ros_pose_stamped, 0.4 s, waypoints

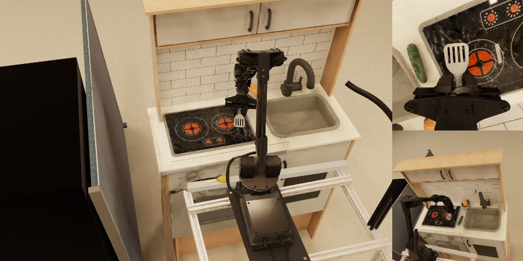R 334 -37 50, 2 0 -100, 28 96 0, 17. Camera -592 247 980, 68 -10 -73, -15 -99 0
pose: {position: {x: 0.3345, y: -0.0367, z: 0.0496}, orientation: {x: 0.140, y: 0.990, z: -0.001, w: 0.009}}
gripper: {position: 0.0169}

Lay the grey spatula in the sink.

pose: {position: {x: 0.3421, y: -0.0922, z: 0.0482}, orientation: {x: -0.079, y: 0.997, z: -0.002, w: 0.007}}
gripper: {position: 0.0001}
